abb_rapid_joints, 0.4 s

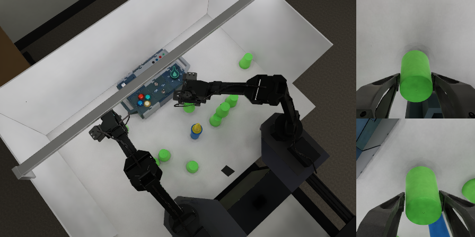R joints 31 30 3 -1 59 79, 379 -57 99, -3 -1 -100, -72 -70 3, 50. L joints -3 38 -14 0 67 -93, 503 271 99, -2 0 -100, 100 0 -2, 50. Camera 120 227 1275, 19 -16 -97, -64 -77 0
T_ROB_R: MoveAbsJ [31.4,30.0,2.8,-1.2,58.8,78.8], vmax, fine, tool0;
T_ROB_R: g_MoveTo 50.0;
T_ROB_L: MoveAbsJ [-3.1,38.2,-14.4,-0.1,67.0,-92.9], vmax, fine, tool0;
T_ROB_L: g_MoveTo 49.6;

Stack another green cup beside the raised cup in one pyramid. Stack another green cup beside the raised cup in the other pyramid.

T_ROB_R: MoveAbsJ [31.1,29.1,1.7,-1.2,59.1,78.9], vmax, fine, tool0;
T_ROB_R: g_MoveTo 8.3;
T_ROB_L: MoveAbsJ [-3.0,37.2,-14.7,-0.1,66.9,-92.8], vmax, fine, tool0;
T_ROB_L: g_MoveTo 7.2;
